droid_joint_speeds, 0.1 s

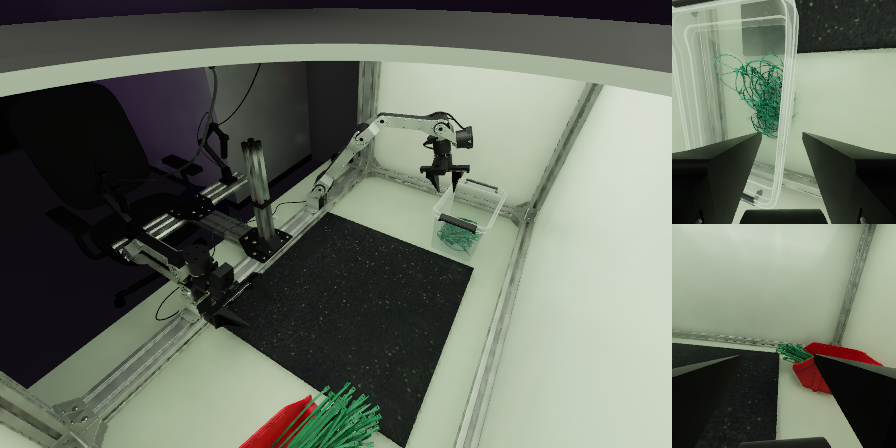R joints 1 1 0 -1 -1 -6, 243 -287 177, 100 3 -6, 4 -99 11, 88. L joints 23 123 122 -72 6 109, 453 457 168, 29 2 -96, -95 -4 -30, 50. Camera 632 -569 820, -41 65 -64, 85 53 0

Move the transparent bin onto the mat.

[0.00, 0.00, 0.00, 0.00, 0.00, 0.00, 0.00, 0.01, 0.07, 0.02, -0.05, 0.02, 0.04, 0.44]
